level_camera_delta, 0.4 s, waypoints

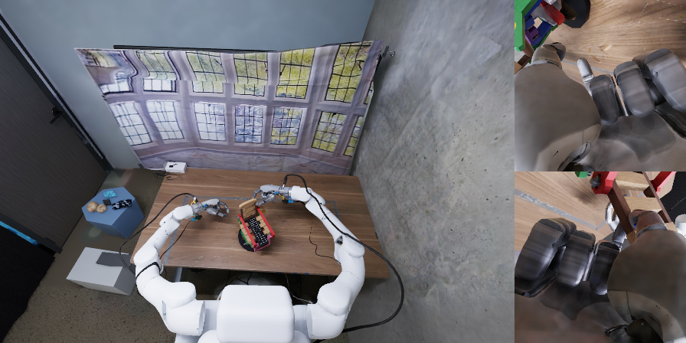R 5 1042 661, -59 70 -41, 46 -13 -88, 10, tips -48 -158 229, -46 -174 228, -23 -147 130, -4 -151 127, 16 -156 123. L -163 1170 664, 71 60 -37, 17 37 91, 22, tips -67 150 222, -66 179 222, -30 149 127, -9 149 125, 11 154 120. Camera 1293, 1 76 65, 100 -1 0

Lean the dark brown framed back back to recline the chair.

R507499497500511499490t500500500i500500500r500500500 L499499502500500501503t500501500i500499500
